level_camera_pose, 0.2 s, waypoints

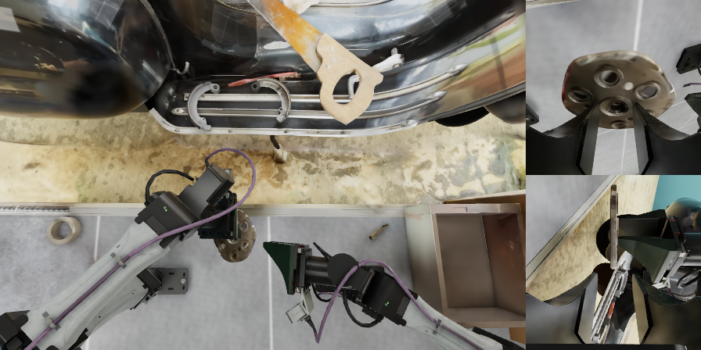R 44 651 -47, -92 40 7, -39 -92 3, 37. L -53 677 -13, 39 92 -4, 92 -39 0, 35. Camera 824, 4 98 19, 100 -4 0
R511663238408540507461408503037 L487669247539592496592461500035

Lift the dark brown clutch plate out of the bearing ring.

L487669247539592496592461500000
